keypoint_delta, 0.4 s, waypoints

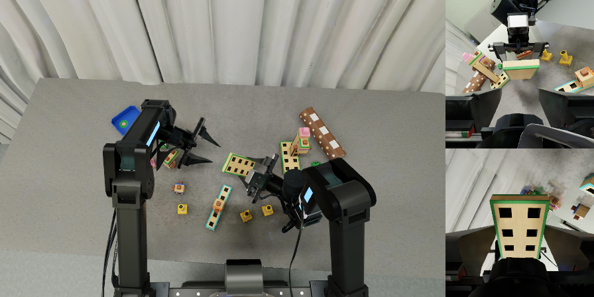R 56 820 323, -76 24 60, -43 49 -75, 63. L -46 762 350, 86 46 -22, -46 52 -72, 54. Camera 936, -2 90 43, 100 2 0

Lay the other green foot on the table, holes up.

R465493513499574464528514520 L424488510435567544468564490
